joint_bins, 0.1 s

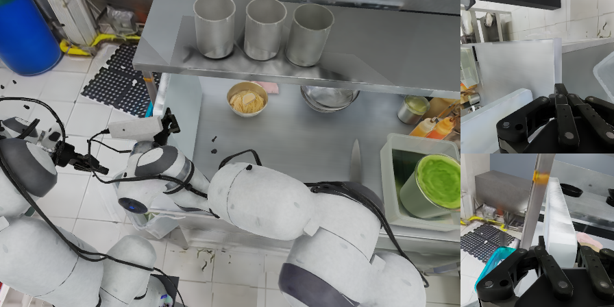R joints 68 24 -6 -102 -92 126 -72, 496 289 320, 96 6 -28, 13 -97 21, 38. L joints 64 16 -19 -125 -27 102 63, 364 489 139, -3 -75 -66, 7 66 -75, 0. Camera -33 46 1083, 48 3 -88, 10 -99 2

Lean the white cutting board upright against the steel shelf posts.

129 129 128 128 128 125 130 1 128 128 128 128 128 128 128 1
